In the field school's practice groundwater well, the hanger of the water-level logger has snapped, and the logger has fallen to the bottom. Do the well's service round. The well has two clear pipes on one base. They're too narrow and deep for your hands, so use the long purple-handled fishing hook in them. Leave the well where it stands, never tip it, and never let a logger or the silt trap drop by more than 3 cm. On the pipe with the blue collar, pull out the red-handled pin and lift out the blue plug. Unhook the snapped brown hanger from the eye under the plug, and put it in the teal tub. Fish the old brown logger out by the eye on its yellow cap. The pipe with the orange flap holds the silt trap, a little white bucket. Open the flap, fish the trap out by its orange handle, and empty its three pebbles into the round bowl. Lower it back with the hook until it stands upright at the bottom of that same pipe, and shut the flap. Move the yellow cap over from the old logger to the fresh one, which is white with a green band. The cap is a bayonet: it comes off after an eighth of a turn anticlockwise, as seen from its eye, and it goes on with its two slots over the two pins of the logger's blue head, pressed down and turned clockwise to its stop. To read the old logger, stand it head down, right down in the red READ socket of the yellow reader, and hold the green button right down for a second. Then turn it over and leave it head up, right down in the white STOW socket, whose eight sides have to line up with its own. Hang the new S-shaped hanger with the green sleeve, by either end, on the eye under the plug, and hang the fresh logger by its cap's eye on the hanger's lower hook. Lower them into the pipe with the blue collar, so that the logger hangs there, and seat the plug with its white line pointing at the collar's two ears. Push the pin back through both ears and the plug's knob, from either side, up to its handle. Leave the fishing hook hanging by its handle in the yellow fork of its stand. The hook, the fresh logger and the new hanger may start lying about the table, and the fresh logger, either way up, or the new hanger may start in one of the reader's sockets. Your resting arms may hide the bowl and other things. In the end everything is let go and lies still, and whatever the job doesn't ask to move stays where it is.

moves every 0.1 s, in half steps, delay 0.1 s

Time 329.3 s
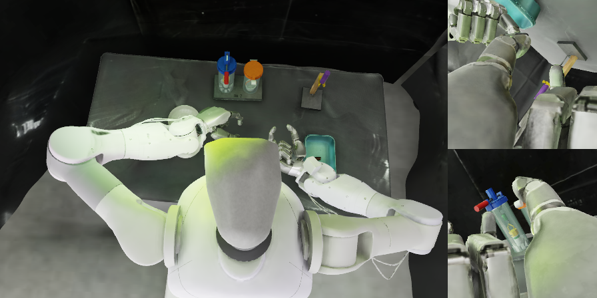C573 R553771350478443580596474508036e632735265 L516775350563576487515504599036e408706310

hold
hold
hold
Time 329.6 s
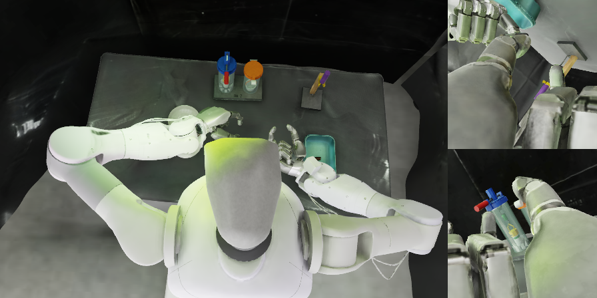C573 R553771350478443580596474508036e632735265 L516775350563576487515504599036e408706310

done
